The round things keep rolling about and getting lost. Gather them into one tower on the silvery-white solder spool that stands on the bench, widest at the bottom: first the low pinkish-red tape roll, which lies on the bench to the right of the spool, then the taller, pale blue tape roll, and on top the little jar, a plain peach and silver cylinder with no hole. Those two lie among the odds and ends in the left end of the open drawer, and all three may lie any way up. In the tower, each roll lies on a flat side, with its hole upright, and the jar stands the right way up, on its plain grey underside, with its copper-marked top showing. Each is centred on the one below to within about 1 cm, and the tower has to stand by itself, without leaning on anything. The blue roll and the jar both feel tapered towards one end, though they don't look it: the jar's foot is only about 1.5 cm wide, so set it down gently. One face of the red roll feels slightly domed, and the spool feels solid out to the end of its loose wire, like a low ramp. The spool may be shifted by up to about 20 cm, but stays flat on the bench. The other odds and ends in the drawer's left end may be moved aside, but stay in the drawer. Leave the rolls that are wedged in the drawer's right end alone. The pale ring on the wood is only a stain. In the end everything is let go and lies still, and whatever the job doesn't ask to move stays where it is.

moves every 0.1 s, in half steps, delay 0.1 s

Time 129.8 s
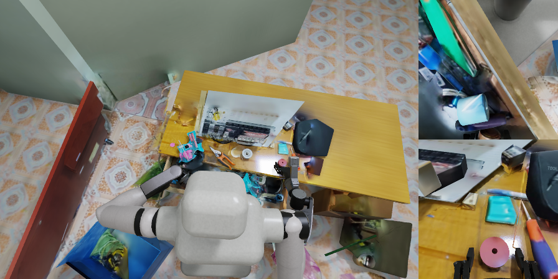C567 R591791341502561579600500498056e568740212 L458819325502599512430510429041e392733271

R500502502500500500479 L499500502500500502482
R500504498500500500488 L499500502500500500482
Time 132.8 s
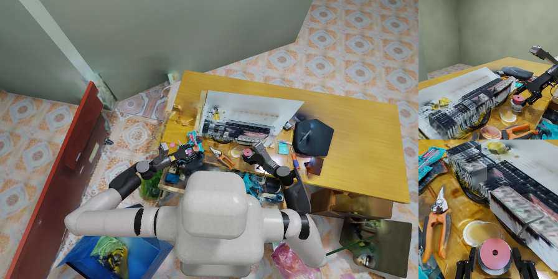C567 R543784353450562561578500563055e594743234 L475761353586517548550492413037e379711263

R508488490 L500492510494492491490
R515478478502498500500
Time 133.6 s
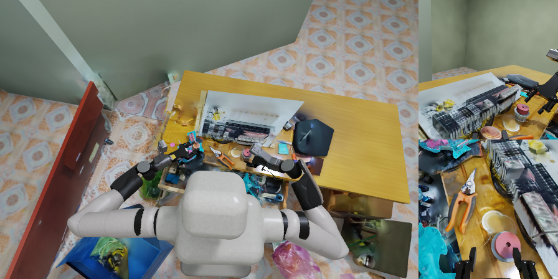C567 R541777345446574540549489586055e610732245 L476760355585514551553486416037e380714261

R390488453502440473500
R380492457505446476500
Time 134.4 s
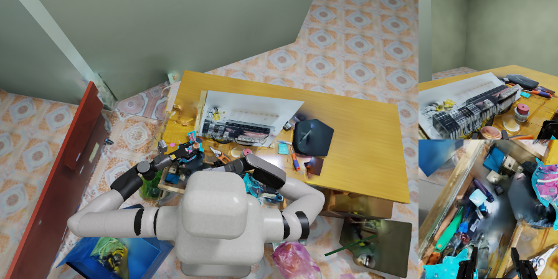C567 R495783326455589511477476594049e597739288 L476760355585514551553486416037e380714261

R390572461515460476500e395496600
R405584472522460472500
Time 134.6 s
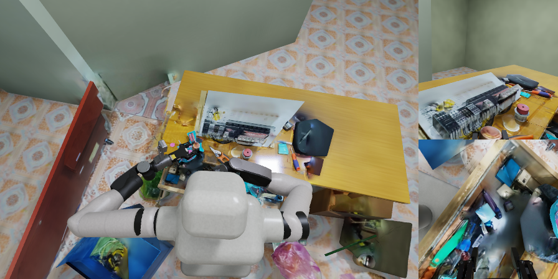C567 R484789321460591509463475589049e587740297 L476760355585514551553486416037e380714261

R433592477520464472500
R454592480516468473500
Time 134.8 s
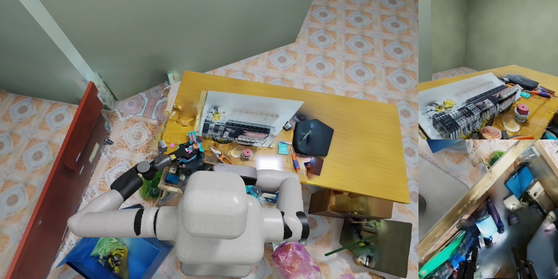C567 R475798319468594512449472581049e576740304 L476760355585514551553486416037e380714261

R479574491511478479500
R490552494508486484500e455486525
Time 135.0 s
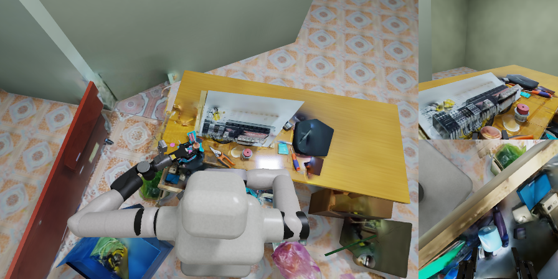C567 R471807317475596514438473574049e568740307 L476760355585514551553486416037e380714261

R498526500506494490500e476486520
R499508504
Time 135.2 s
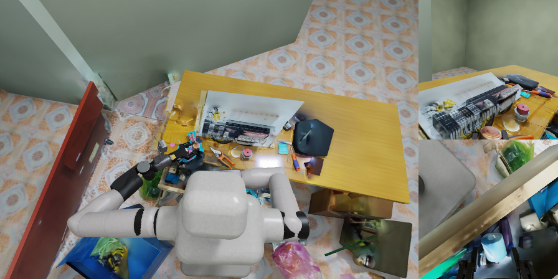C567 R471811316479597515434475571049e564739309 L476760355585514551553486416037e380714261

hold
hold
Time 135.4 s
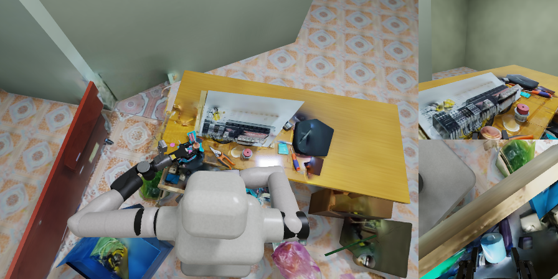C567 R471812317480597516434474570049e563739309 L476760355585514551553486416037e380714261

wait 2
R499516504
R498534507
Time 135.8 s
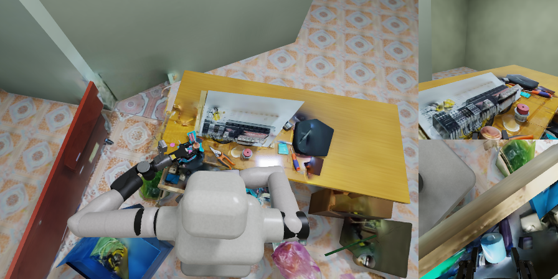C567 R471812317480597516434474570049e563739309 L476760355585514551553486416037e380714261

R497538503500500502500
R496534499
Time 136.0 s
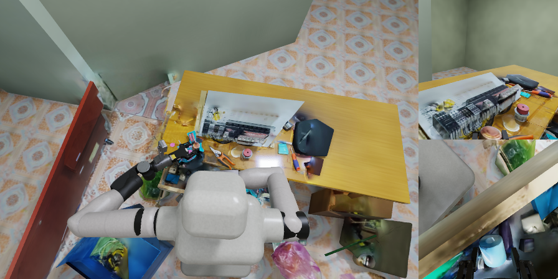C567 R470816318480596517434474570049e563740308 L476760355585514551553486416037e380714261

R500520498500500500474
R501508498500500498474
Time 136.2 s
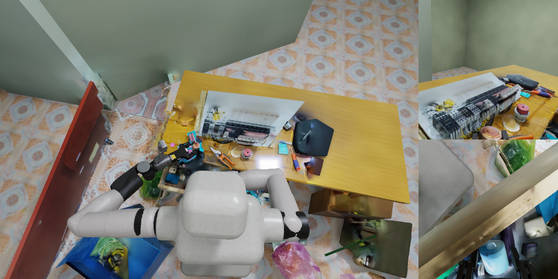C567 R470818318479596517434473570045e563741307 L476760355585514551553486416037e380714261

R498502499500500500484
R500500500500500500488
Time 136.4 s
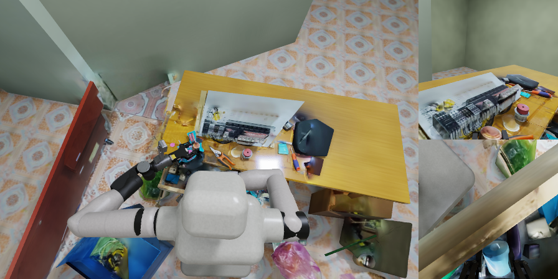C567 R470819318480596517434474570036e563741307 L476760355585514551553486416037e380714261

R500500500500500500488
R500500500500500500488
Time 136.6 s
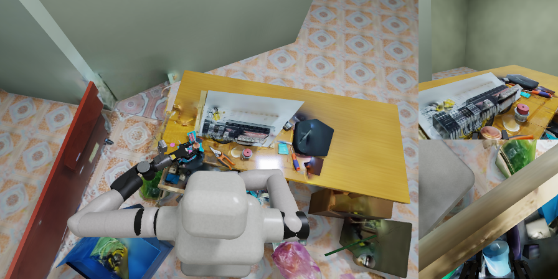C567 R470819318479596517434473570036e562741307 L476760355585514551553486416037e380714261

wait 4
R494486501
R490470500
R489440505496502509490
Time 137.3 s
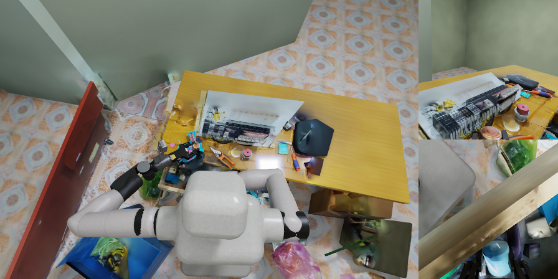C567 R470818318480597517434474570036e562741307 L476760355585514551553486416037e380714261

R494418508494506518490
R525404519486516534490
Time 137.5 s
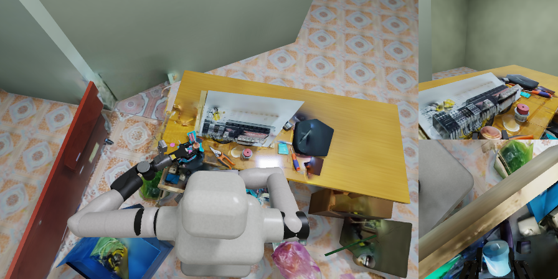C567 R469811318476596515435473571036e564740308 L476760355585514551553486416037e380714261

R550396519477522549490
R575400529473530552490e658496414
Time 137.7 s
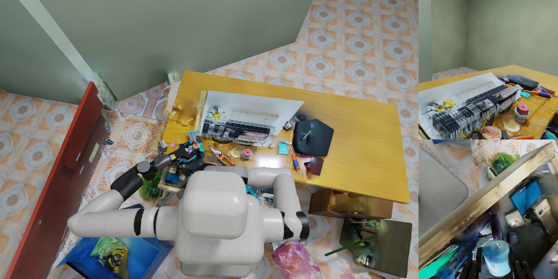C567 R470801319464593510444469577036e574739306 L476760355585514551553486416037e380714261

R581406530473534552490
R589418534477540549490
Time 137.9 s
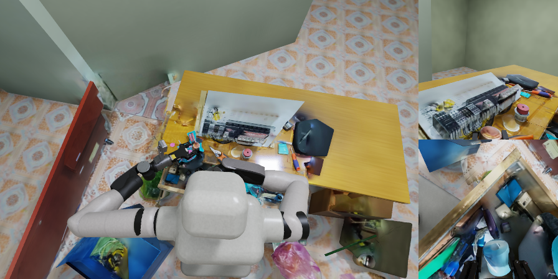C567 R477790322447585506458468585036e589739297 L476760355585514551553486416037e380714261

R595430535478542546490
R599444534478542546490
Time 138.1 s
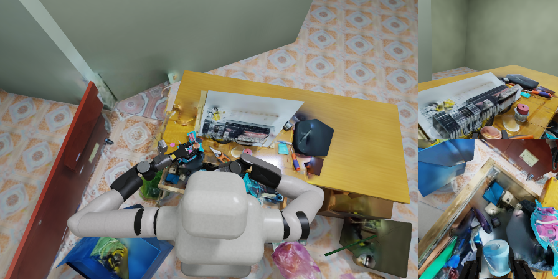C567 R485781325433574507477469592036e602737285 L476760355585514551553486416037e380714261

R604454537480544544490
R608468540481546542490
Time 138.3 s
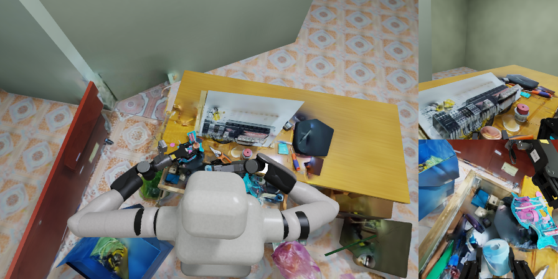C567 R494775329422561513496474597036e611732274 L476760355585514551553486416037e380714261

R608476540483548541490e550436401
R615492542485548541490e535442415
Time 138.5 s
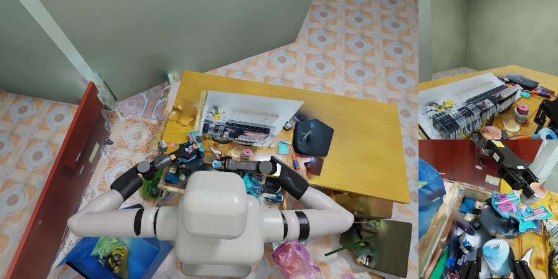C567 R504769334416548523516481597036e617725264 L476760355585514551553486416037e380714261

R615500540486546543490
R616514544486544543490
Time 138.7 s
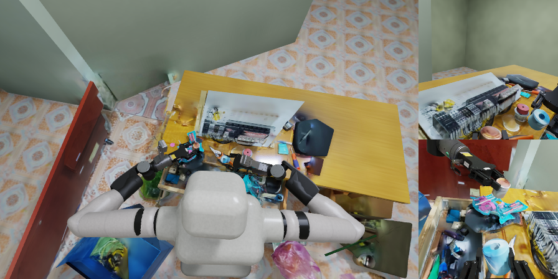C567 R514767339413535536534489593036e620720256 L476760355585514551553486416037e380714261

R615522548488544544490
R602528547490536542490
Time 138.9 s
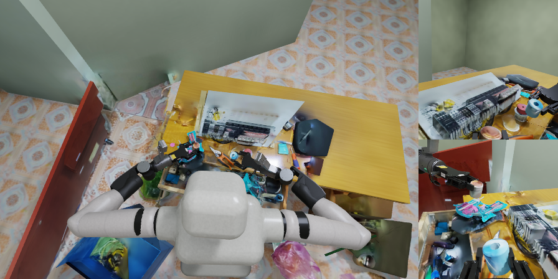C567 R526767344415522548549500587036e621718252 L476760355585514551553486416037e380714261

R586528541493528541490e463558468
R562520536497520530490e464556478
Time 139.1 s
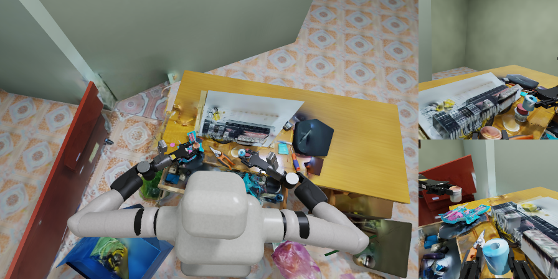C567 R535769348418511556557511581036e619721249 L476760355585514551553486416037e380714261

R544516528497514521490
R523504517499506513490
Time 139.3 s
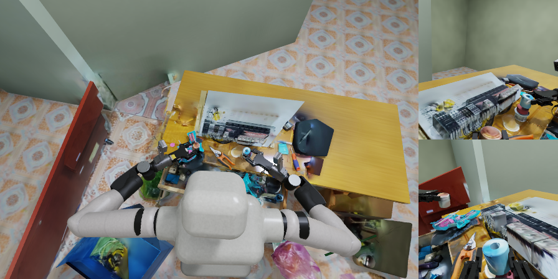C567 R541772351421504561561518577036e616726247 L476760355585514551553486416037e380714261

R509500510
R501496504
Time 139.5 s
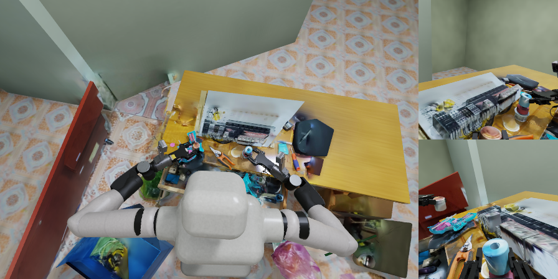C567 R542772352422502562561521576036e614728247 L476760355585514551553486416037e380714261

hold
hold
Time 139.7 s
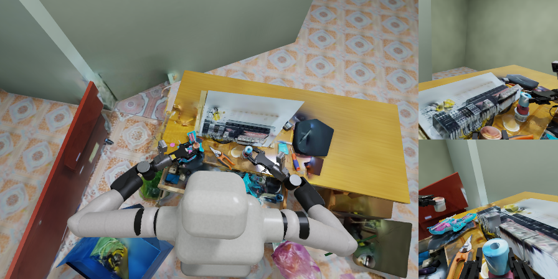C567 R542772352422502562561521576036e614728247 L476760355585514551553486416037e380714261

R502500501492500500490
R504504499482500500490
R502506500487500499490
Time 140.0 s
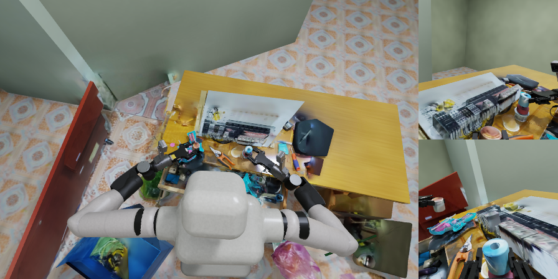C567 R543773353422504563561524575036e615727247 L476760355585514551553486416037e380714261

R500506498
R500510500
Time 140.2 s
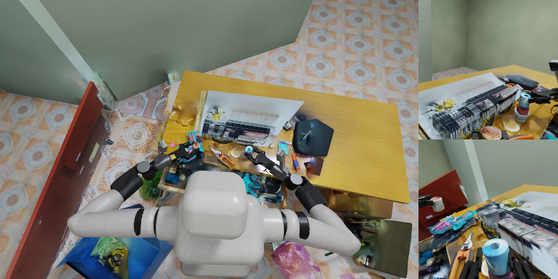C567 R543773353422506562562527574036e616726247 L476760355585514551553486416037e380714261

R500514500
R500510500
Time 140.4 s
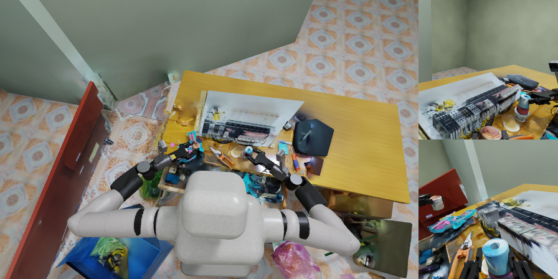C567 R543774352422507562562527574036e615727247 L476760355585514551553486416037e380714261

R500508500
R500504500
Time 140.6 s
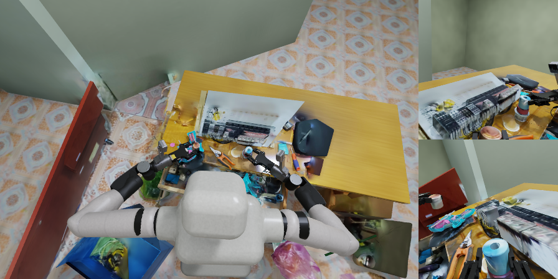C567 R543775352422507562562527574036e615727247 L476760355585514551553486416037e380714261

hold
R498500500500500500520
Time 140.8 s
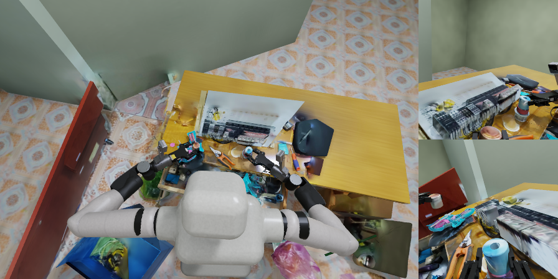C567 R543776353422507562562527574036e615728247 L476760355585514551553486416037e380714261

R498500500500500500520
R500500500500500500515
